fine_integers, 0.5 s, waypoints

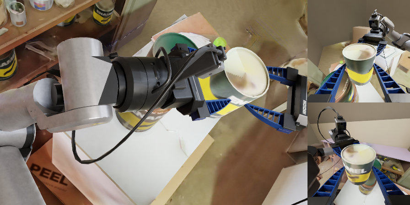R 397 -85 489, 12 97 -21, 99 -12 0, 85. L 385 3 496, 42 -88 -21, -90 -43 -2, 83. Camera 89 239 938, 42 -23 -88, 15 -94 31
39702,-8525,48899,-14679,-12904,-11793,8483,38510,280,49556,17074,-10974,13995,8341

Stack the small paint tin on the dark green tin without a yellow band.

46407,-1371,49602,-13932,-12269,-12460,7962,45448,6056,49722,15888,-10734,14241,7924
